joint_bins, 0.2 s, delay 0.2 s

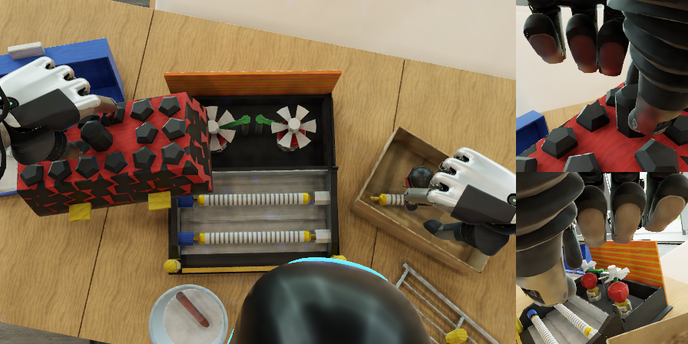R joints -53 -73 1 26 17 -68 68, 244 -159 201, -23 44 -87, -57 -78 -24, 19, tips -10 -90 135, -11 -120 136, 0 -89 87, 13 -92 84, 29 -94 79. L joints -4 91 7 -10 -11 -23 -5, 259 195 249, -10 -31 -94, 89 -45 5, 23, tips -7 87 142, -9 122 145, 3 86 87, 16 91 87, 32 92 84. Camera 149 27 879, 16 0 -99, 18 -98 3

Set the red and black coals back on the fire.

128 128 128 128 128 128 128 66 128 128 128 128 128 128 128 128 128 128 128 128 128 128 128 59 80 85 118 168 178 88 0 128 128 128 128 128 128 128 128 128 128 128 128 128 128 128
